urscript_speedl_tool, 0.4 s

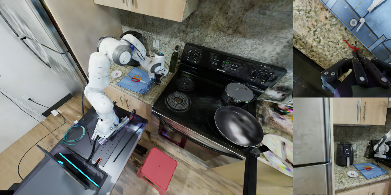R 107 868 843, 0 100 0, -19 0 98, 7. Camera 881, -1 80 61, 100 1 0

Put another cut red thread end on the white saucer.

speedl(in_tool([0.001, 0.001, -0.076, 0.00, -0.02, 0.01]), a=5)
rq_move(255)
